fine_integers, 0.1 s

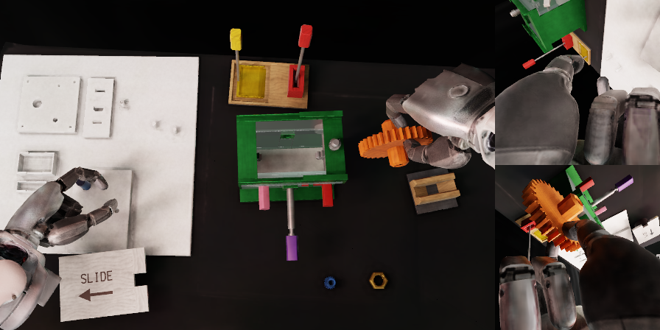R 454 -161 284, 0 8 -100, -97 -26 -2, 14, tips -40 -86 194, -37 -105 193, -20 -78 101, 0 -78 92, 18 -85 81. L 400 274 133, 21 -76 -62, 75 53 -40, 29, tips -49 79 195, -46 116 195, -20 76 99, 0 77 93, 18 84 83. Camera 248 51 965, 24 0 -97, 0 -100 0
45438,-16088,28376,-24436,18756,792,1417,-3991,-8605,19432,-3697,-10454,19346,-1986,-7754,10056,-18,-7794,9229,1821,-8488,8086,39992,27390,13266,9187,22468,-9361,2921,-4850,7873,19520,-4557,11636,19526,-2017,7585,9883,-39,7685,9307,1838,8354,8267

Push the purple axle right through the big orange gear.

46400,-10186,28345,-23871,18996,1100,27,-3989,-8609,19430,-3692,-10440,19339,-1984,-7750,10059,-19,-7796,9226,1821,-8488,8086,38213,21566,15394,6538,22087,-12215,3151,-4850,7873,19520,-4556,11633,19525,-2016,7583,9885,-39,7685,9307,1838,8355,8267
